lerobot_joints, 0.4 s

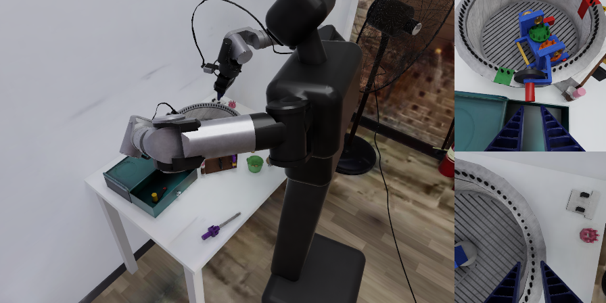R joints -56 -66 50 -110 -59 80 -33, 431 -260 161, 37 -5 -93, -2 -100 5, 26. L joints -83 60 -97 -73 -27 -47 4, 429 95 151, -2 -70 -71, -100 4 0, 23. Camera -151 858 1044, 31 -65 -70, -90 -44 1
{"right_j1.pos": -55.8, "right_j2.pos": -66.0, "right_j3.pos": 49.5, "right_j4.pos": -110.3, "right_j5.pos": -58.5, "right_j6.pos": 79.9, "right_j7.pos": -33.2, "right_grip.pos": 25, "left_j1.pos": -82.5, "left_j2.pos": 60.0, "left_j3.pos": -96.7, "left_j4.pos": -73.5, "left_j5.pos": -27.3, "left_j6.pos": -46.9, "left_j7.pos": 3.9, "left_grip.pos": 22}

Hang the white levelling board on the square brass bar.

{"right_j1.pos": -51.9, "right_j2.pos": -67.8, "right_j3.pos": 48.8, "right_j4.pos": -105.3, "right_j5.pos": -55.6, "right_j6.pos": 73.8, "right_j7.pos": -32.2, "right_grip.pos": 25, "left_j1.pos": -82.5, "left_j2.pos": 60.0, "left_j3.pos": -96.7, "left_j4.pos": -73.5, "left_j5.pos": -27.3, "left_j6.pos": -46.9, "left_j7.pos": 3.9, "left_grip.pos": 21}
